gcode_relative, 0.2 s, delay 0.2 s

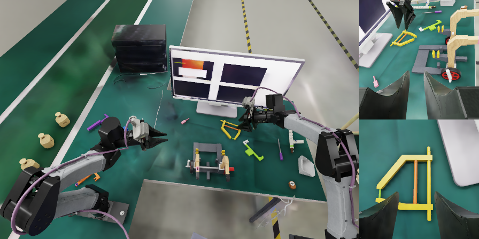R 499 -111 56, 19 84 -52, 98 -22 0, 49. L 260 212 211, 35 -94 -2, -92 -33 -22, 19. Camera -141 80 869, 60 11 -79, 18 -98 0

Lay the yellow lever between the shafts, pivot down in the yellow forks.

T1 G91 G1 X0.6 Y-0.6 Z-0.1 A0.0 B0.0 C0.0 S49.1
T2 G91 G1 X0.0 Y0.0 Z0.0 A0.0 B0.0 C0.0 S18.8
